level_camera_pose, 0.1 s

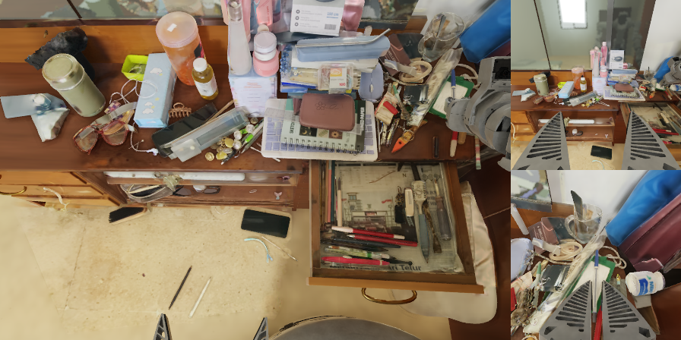R 413 609 405, 24 73 64, 97 -18 -16, 17. L -76 448 -28, 3 37 93, 100 -1 -3, 119. Camera 717, -5 92 38, 100 5 0
R603652351524573564597482484017 L481612243503537593600499497119

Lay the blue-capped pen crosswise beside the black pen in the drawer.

R603653351523573564597483484000
